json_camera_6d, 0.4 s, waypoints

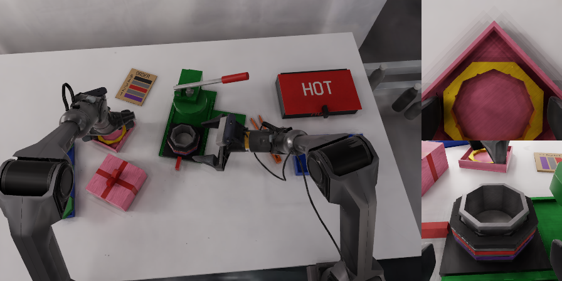R -23 2 898, -89 0 45, 21 -89 40, 94. L -284 -33 948, -9 18 98, 94 -30 14, 88. Camera 860, 0 -42 -91
{"right": {"position": [-0.023, 0.002, 0.898], "rotation": [-0.399, -0.454, -0.797, 0.206, -0.891, 0.405], "gripper": 0.094}, "left": {"position": [-0.284, -0.033, 0.948], "rotation": [-0.316, -0.938, 0.141, 0.945, -0.298, 0.138], "gripper": 0.088}}

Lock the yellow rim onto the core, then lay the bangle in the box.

{"right": {"position": [-0.023, 0.002, 0.898], "rotation": [-0.396, -0.457, -0.796, 0.206, -0.889, 0.408], "gripper": 0.095}, "left": {"position": [-0.284, -0.033, 0.948], "rotation": [-0.315, -0.939, 0.140, 0.945, -0.297, 0.138], "gripper": 0.070}}
